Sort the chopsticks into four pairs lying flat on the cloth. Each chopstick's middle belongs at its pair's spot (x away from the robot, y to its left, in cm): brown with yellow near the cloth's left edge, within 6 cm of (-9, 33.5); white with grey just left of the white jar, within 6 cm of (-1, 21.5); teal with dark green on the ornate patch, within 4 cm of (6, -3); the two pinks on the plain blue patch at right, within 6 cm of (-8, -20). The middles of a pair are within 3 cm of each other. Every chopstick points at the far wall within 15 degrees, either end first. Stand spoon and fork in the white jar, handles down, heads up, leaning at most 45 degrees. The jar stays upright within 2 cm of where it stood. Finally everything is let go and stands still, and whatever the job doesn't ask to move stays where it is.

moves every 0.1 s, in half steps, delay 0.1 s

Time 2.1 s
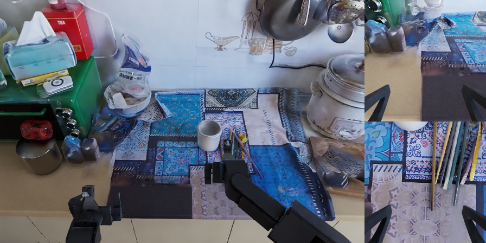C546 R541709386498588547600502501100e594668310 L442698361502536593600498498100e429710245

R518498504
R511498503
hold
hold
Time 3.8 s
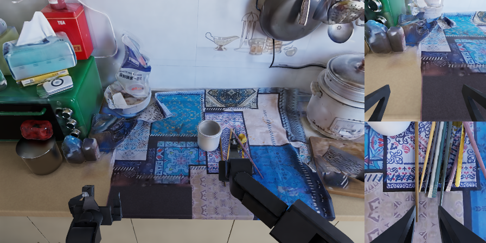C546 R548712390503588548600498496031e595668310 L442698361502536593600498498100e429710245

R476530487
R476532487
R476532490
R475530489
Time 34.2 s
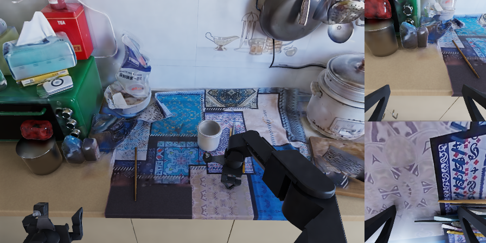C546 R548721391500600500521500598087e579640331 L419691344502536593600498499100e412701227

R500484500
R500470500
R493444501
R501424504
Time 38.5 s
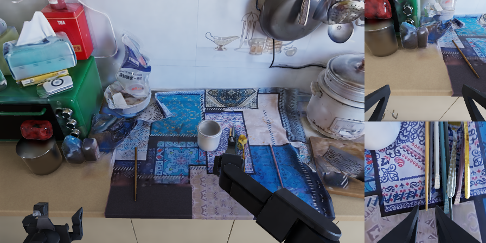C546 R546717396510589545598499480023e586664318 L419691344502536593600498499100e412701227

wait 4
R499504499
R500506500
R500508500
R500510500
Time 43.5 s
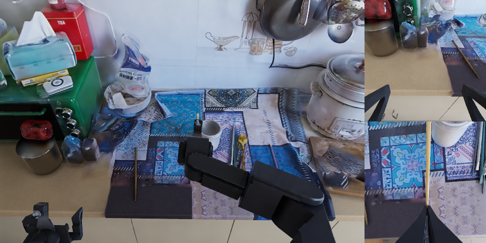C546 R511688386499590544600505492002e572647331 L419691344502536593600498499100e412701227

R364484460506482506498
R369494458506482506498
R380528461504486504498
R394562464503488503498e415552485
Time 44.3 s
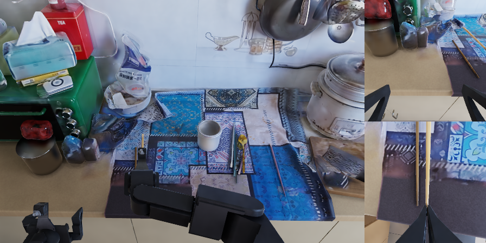C546 R470706371487588545599510509002e543662329 L419691344502536593600498499100e412701227

R500544508
R499526507
R496512504
R496506504
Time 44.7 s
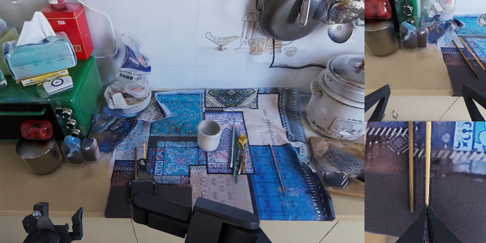C546 R470716371488589544599510508002e542670324 L419691344502536593600498499100e412701227

R496502504
R496500504
R496500501
R496500501
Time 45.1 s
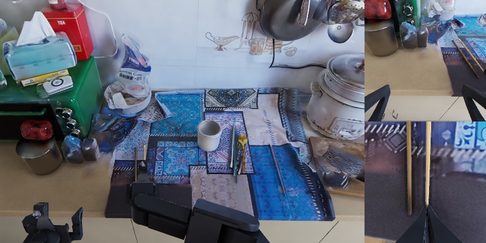C546 R471718371488589544599510508002e541671324 L419691344502536593600498499100e412701227

R494500503
R494500503
R494496503503500503514
R494494503503498503510
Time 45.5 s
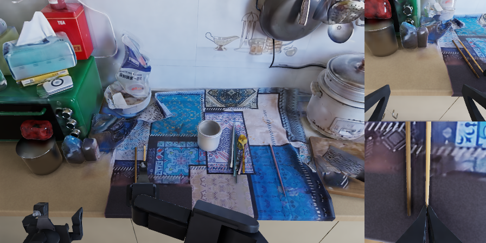C546 R470719371488589544599510508003e541672323 L419691344502536593600498499100e412701227

R496492501501498501508
R499492501
R499492504
R499492504
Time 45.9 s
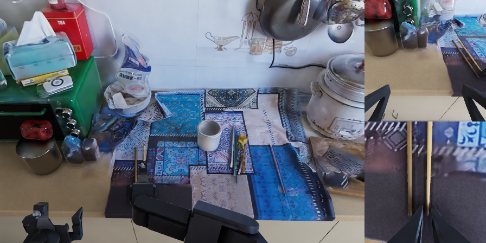C546 R470719371487589545599511508012e541672323 L419691344502536593600498499100e412701227

R500494503
R500494503
R499494501
R500494503
hold
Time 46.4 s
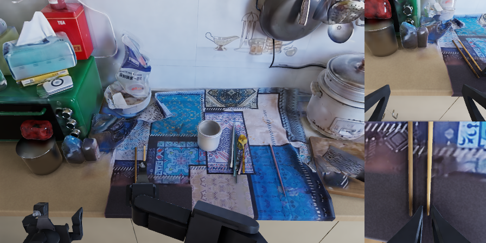C546 R470719371487588545599511508012e541672323 L419691344502536593600498499100e412701227

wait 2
R501490507
R501480513
R500454528503502500516
R498432541503502500516
R511444540503502500510
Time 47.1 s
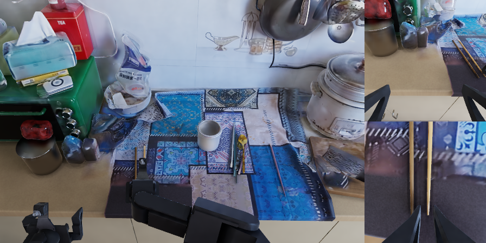C546 R470715374487589544599511508022e542670324 L419691344502536593600498499100e412701227

R524468530
R563496524497506497500
R602500535499510496500
R635498552501516493500
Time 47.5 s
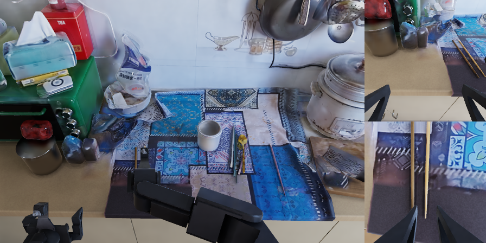C546 R474709378487588545599511508027e545665327 L419691344502536593600498499100e412701227

R640494553500516494500
R628492547499514496500
R628490547500514494500
R633492549500514494500
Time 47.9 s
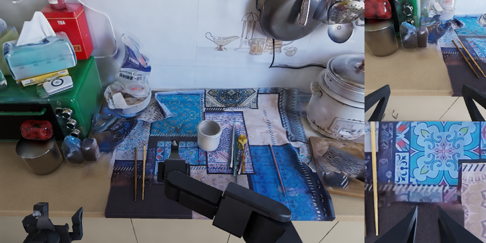C546 R499709387495589546600507498027e562663327 L419691344502536593600498499100e412701227

R634494550500514494500
R637494550500516494500
R640496550500518494500
R644500552500518494500
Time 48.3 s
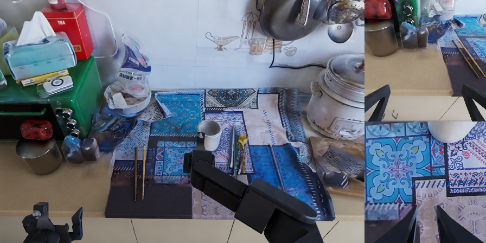C546 R521709395500589546600504492027e575660325 L419691344502536593600498499100e412701227

R645502550499518493500
R630506543499518493500
R611508536500516494500
R569520522500512497500
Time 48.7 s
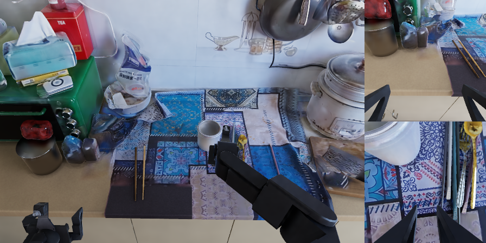C546 R543710403507589546599500484027e583657323 L419691344502536593600498499100e412701227

R544530510499508499500
R524532502
R514528497
R510526493
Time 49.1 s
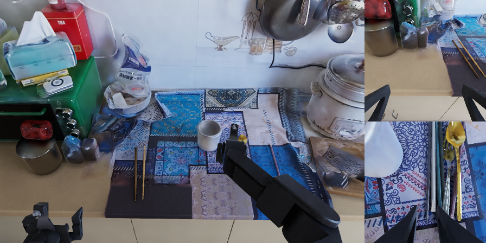C546 R549712407509588547598500481027e585657323 L419691344502536593600498499100e412701227

R509522492
R510518493
R509516494
R509516494
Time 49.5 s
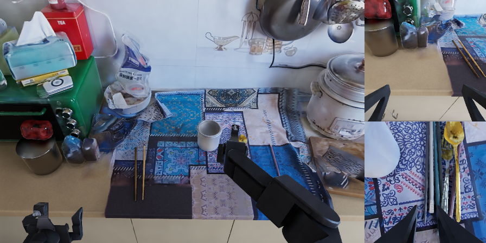C546 R550713406510588546598499481027e585657322 L419691344502536593600498499100e412701227

R506514494
R503508494
R501504499
hold
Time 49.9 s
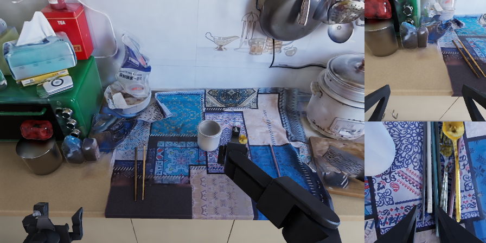C546 R551715406510589545598499480027e585658322 L419691344502536593600498499100e412701227

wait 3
R496504499500500500494
R494508497500500500494
R493510496500500500495
R493514496
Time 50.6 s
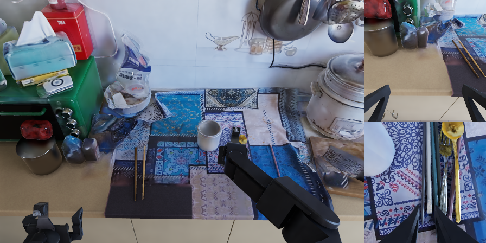C546 R551715406510589545598499480021e585658322 L419691344502536593600498499100e412701227

R493514499
R492510500
R489504500
R486500500
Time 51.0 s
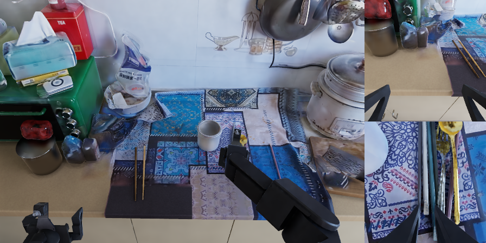C546 R552717405511589545598499479021e585659322 L419691344502536593600498499100e412701227

R486500500
R486502500
R483504500
R487508499
R493510499
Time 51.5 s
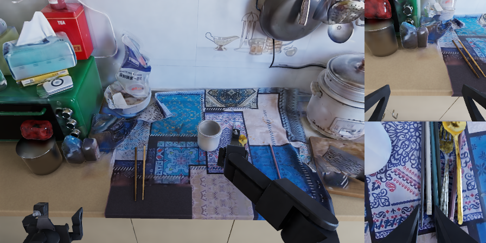C546 R551718405510588545598499480021e584659322 L419691344502536593600498499100e412701227

R500508500
R500508500
R497504500
R496504499
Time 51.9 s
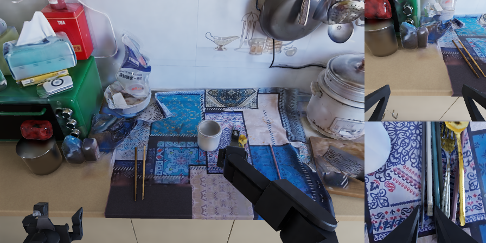C546 R551719405510589545598499480021e584660322 L419691344502536593600498499100e412701227

R497502500
R496502499
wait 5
R499498501500500500505
R499498501500500500505
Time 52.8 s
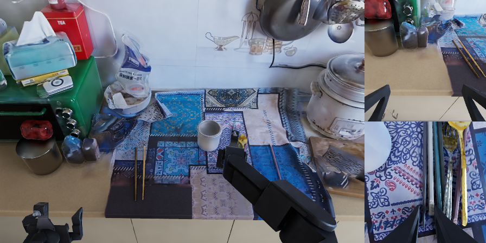C546 R550719405510589545598499480022e583660322 L419691344502536593600498499100e412701227

hold
hold
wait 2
R501502501
R503504500
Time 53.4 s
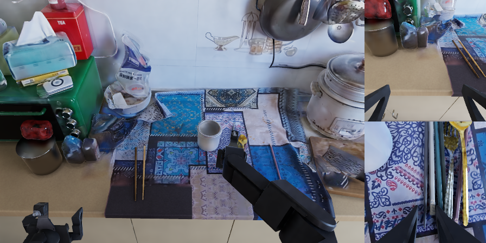C546 R550719405510589545598499480025e583660322 L419691344502536593600498499100e412701227

R503508500
R500512500
R500516497
R500518494
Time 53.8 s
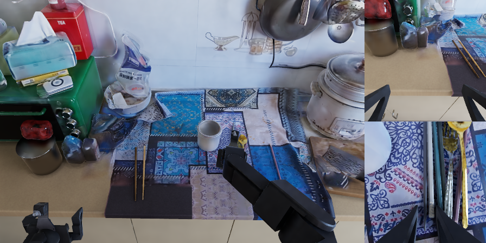C546 R550720406510588546598499480025e583660322 L419691344502536593600498499100e412701227

R501518496
R500522494
R500500500500500500500
R500500500
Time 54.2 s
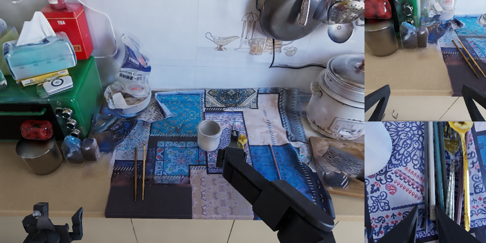C546 R550720406510588547598500480025e583661322 L419691344502536593600498499100e412701227

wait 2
R500504500
R500506500
R500506500500500500475
R501506499500500500475
R503506497499500499487
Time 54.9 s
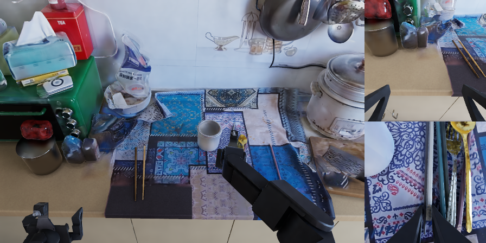C546 R549720407509588547598500480011e582661322 L419691344502536593600498499100e412701227

R504506496499500499492
R506506497500502500492
R506504497500502500492
R503506497
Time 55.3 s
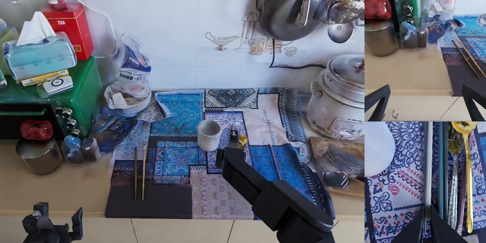C546 R549720407509588547598500480008e582661322 L419691344502536593600498499100e412701227

R503506497
R503504497
R503504497
R503504497
R503504497
R503504497
R503504497
R503504497
R503504497
R503494503
R504482507
R507458518
R508432531
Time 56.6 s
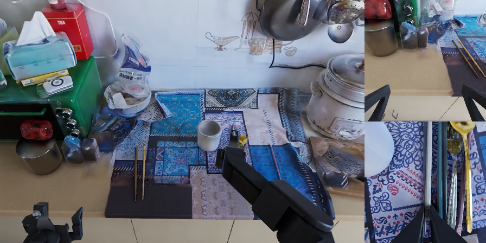C546 R549720407509588546598501480008e582660322 L419691344502536593600498499100e412701227

R508428537
R507428538507498499493
R503450525506498500493
R503466517
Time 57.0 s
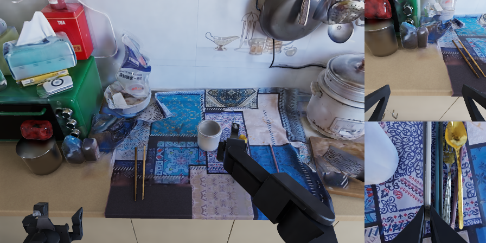C546 R550714409509589545598501480008e582657324 L419691344502536593600498499100e412701227

R501472516
R501472516
R500472514
R500470514
R500474514
R501480510
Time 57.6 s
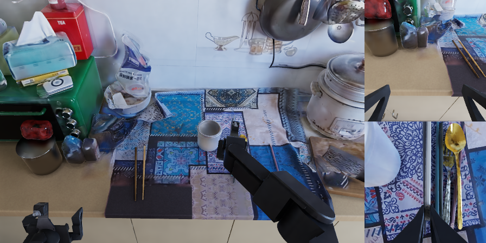C546 R550712410509589546598501480008e582656324 L419691344502536593600498499100e412701227

R501492504
hold
hold
R506488500
R510476499
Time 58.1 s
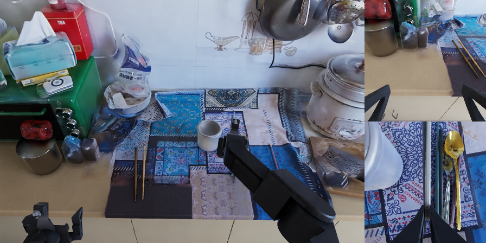C546 R550710411509588546598501480008e583654325 L419691344502536593600498499100e412701227

R513440499
R514412497
R487394496506494497493
R458394488504490499493
